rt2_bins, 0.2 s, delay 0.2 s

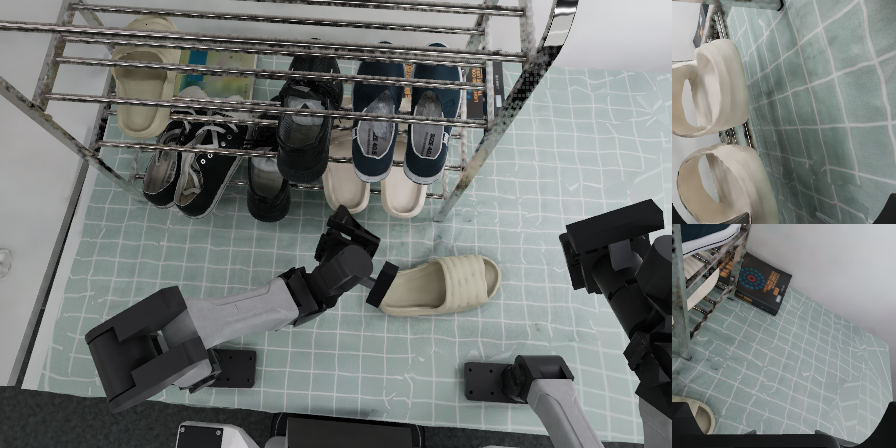R 204 -323 282, 81 -2 -59, 27 -88 40, 49. L 290 58 84, 77 -31 -56, -50 24 -83, 54. Camera 23 48 915, 30 1 -96, 5 -100 0

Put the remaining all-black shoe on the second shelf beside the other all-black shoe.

0 128 128 128 128 128 128 86 119 151 147 121 153 91 68
